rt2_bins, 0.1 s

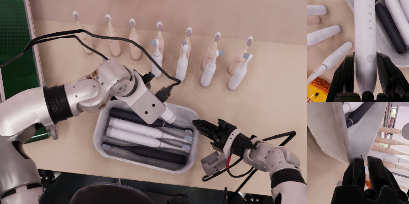R 289 -104 76, 36 86 -37, 13 34 93, 6. L 321 29 160, 21 -24 -95, -75 59 -32, 24. Camera 71 -41 972, 27 5 -96, 18 -98 0

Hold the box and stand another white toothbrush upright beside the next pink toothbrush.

0 128 128 128 128 128 128 230 135 132 129 136 118 122 255
